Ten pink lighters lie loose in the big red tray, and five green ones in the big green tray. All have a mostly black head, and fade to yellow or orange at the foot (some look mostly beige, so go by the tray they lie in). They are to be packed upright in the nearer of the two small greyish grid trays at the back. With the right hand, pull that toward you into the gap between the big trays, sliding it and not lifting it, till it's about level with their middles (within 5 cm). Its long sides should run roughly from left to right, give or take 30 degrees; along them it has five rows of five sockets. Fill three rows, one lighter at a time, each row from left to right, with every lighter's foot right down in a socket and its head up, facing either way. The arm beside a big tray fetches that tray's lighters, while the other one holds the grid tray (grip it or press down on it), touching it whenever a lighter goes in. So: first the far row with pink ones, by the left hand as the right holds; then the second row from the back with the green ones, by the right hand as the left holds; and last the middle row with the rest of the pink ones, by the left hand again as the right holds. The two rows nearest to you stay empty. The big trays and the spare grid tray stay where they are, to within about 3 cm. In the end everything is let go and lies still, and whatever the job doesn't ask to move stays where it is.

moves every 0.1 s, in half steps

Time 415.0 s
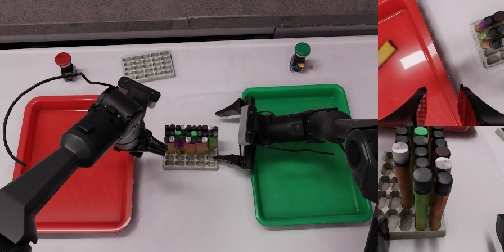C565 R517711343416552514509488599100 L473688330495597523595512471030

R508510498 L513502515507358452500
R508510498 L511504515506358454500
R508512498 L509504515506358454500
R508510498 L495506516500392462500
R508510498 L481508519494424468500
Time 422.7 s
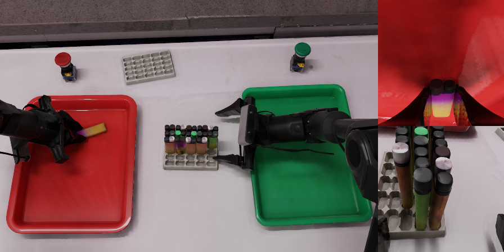C565 R517711342416552514509488599100 L441714345550584519465500594022

R508512498 L498492500500500500493
R508512498 L500484500
R508510498 L500478500
R508510498 L500470500
R508512498 L508454498503510510490
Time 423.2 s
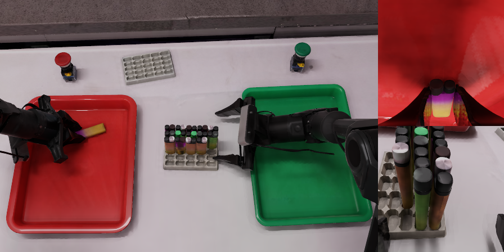C565 R517711342416552514509488599100 L441713345549585518466500594022

R508512498 L516440497509520519490
R508510498 L524438495513530527490
R508512498 L532444492512534529490
R508512498 L536450492512536531490
R508510498 L536452492512536531490
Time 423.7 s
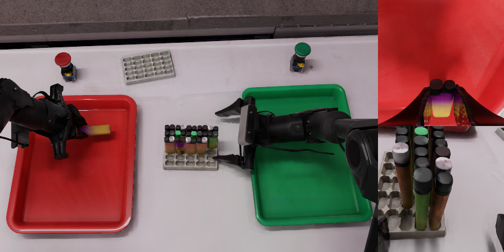C565 R517711342416552514509488599100 L446705343537592514489490599022

R508510498 L540452492514536531490
R508512498 L542452492514536531490
R508512498 L546454492516536531490
R508510498 L548456493518536531490
R508510498 L550456493520536531490
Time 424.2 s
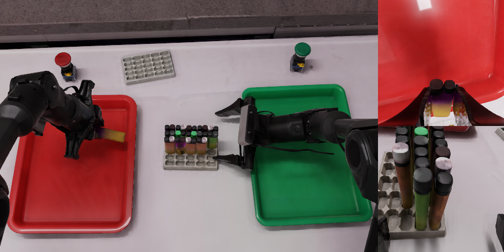C565 R517711342416552514509488599100 L454699340522597511516485597022

R508512498 L552456495522536531490
R508512498 L556456495524536529490
R508512498 L556456495524538529490
R508512498 L558456495527538527490
R508512498 L560456497527538527490
